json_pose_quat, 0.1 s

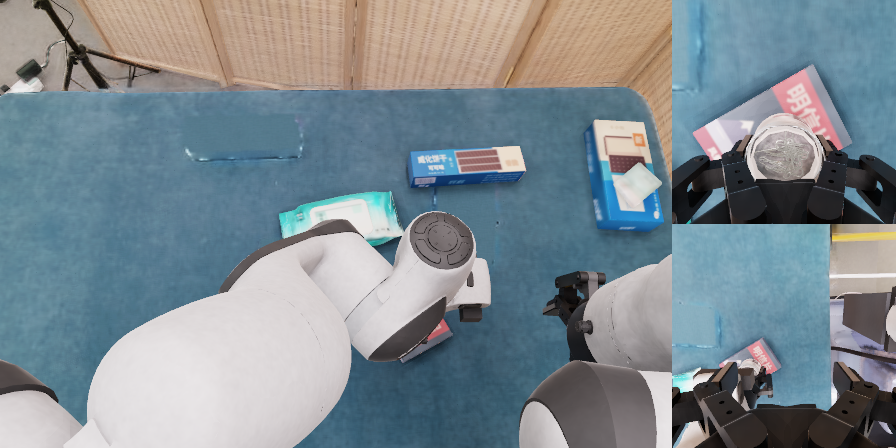R 331 -251 316, 2 0 -100, -100 1 -2, 85. L 425 -127 58, -2 -4 -100, -100 -3 2, 53. Camera 248 -10 880, 37 2 -93, 5 -100 0
{"right": {"position": [0.331, -0.251, 0.316], "rotation": [0.007, -0.705, 0.709, -0.007], "gripper": 0.085}, "left": {"position": [0.425, -0.127, 0.058], "rotation": [0.023, 0.717, -0.696, 0.006], "gripper": 0.053}}

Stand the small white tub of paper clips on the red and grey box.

{"left": {"position": [0.435, -0.123, 0.063], "rotation": [-0.001, 0.717, -0.697, -0.001], "gripper": 0.014}}
